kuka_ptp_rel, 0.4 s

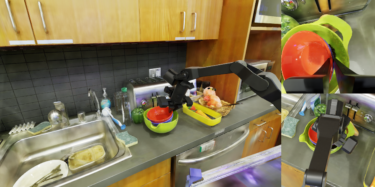R joints 16 137 122 -51 3 26, 545 144 102, 41 6 -91, -16 -98 -13, 5. Camera -8 577 452, 86 -40 -33, -44 -90 -4

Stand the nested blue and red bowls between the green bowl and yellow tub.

PTP_REL {A1 -1.05, A2 -4.38, A3 -3.57, A4 0.40, A5 -1.23, A6 2.13}
GRIP(0.0)
